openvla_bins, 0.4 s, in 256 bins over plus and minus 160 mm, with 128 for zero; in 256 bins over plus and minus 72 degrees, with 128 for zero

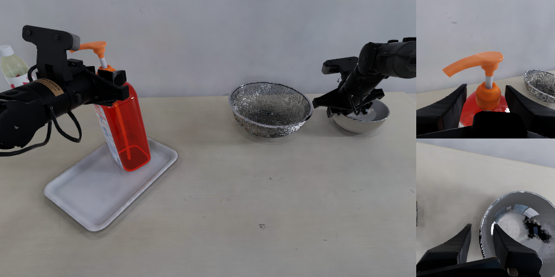R 349 -74 697, 8 35 93, 99 -11 -4, 34. L -193 -122 487, 27 -48 84, 96 16 -22, 61. Camera 457, -2 -75 -66

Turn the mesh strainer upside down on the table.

127 121 115 128 128 128 87 124 137 115 128 128 128 157
